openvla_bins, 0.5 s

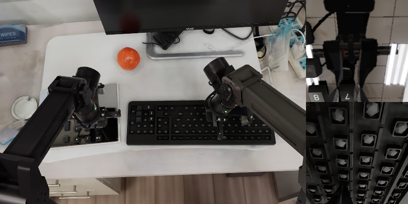R 164 47 887, -16 39 90, -2 92 -40, 0. L -170 73 907, 8 42 91, 100 -7 -5, 23. Camera 867, -8 -40 -91

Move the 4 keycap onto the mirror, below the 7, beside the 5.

128 128 128 128 128 128 0 148 115 106 124 130 131 66
